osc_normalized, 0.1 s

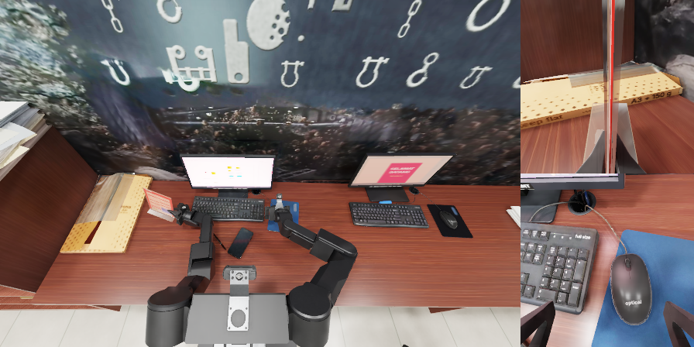R 517 -150 124, 65 18 -74, 12 -98 -13, 89. L 515 430 118, 28 96 5, 96 -28 -7, 4. Camera -57 -45 1173, 62 -2 -78, -1 -100 2

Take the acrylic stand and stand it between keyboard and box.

[0.022, -0.017, -0.027, -0.034, 0.000, 0.010, -0.81, 0.011, 0.029, -0.027, -0.062, -0.018, 0.071, 1.00]
